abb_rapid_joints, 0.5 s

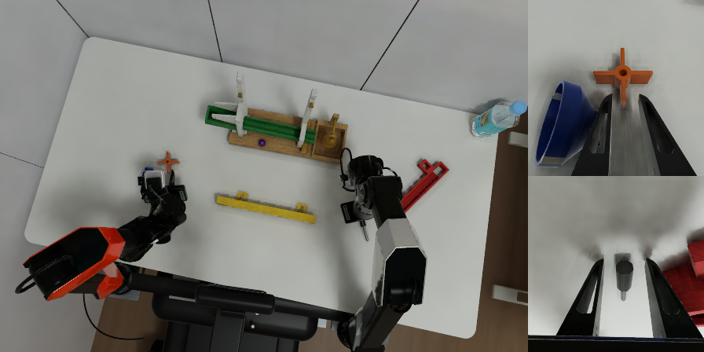R joints 16 115 -84 62 -7 -10, 294 -273 16, -10 -13 -99, 43 -90 8, 32. L joints -41 95 -15 -41 47 -32, 290 246 31, 83 23 -50, 27 -96 0, 23. Camera 163 -35 1047, 17 3 -98, 21 -98 1
T_ROB_R: MoveAbsJ [16.1,115.1,-84.4,62.1,-6.9,-9.9], vmax, fine, tool0;
T_ROB_R: g_MoveTo 32.1;
T_ROB_L: MoveAbsJ [-41.0,94.7,-15.1,-41.4,46.7,-31.7], vmax, fine, tool0;
T_ROB_L: g_MoveTo 23.0;

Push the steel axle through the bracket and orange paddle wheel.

T_ROB_R: MoveAbsJ [16.0,115.1,-84.3,61.9,-7.1,-9.9], vmax, fine, tool0;
T_ROB_R: g_MoveTo 32.3;
T_ROB_L: MoveAbsJ [-39.4,96.6,-14.8,-43.9,45.5,-30.6], vmax, fine, tool0;
T_ROB_L: g_MoveTo 22.8;
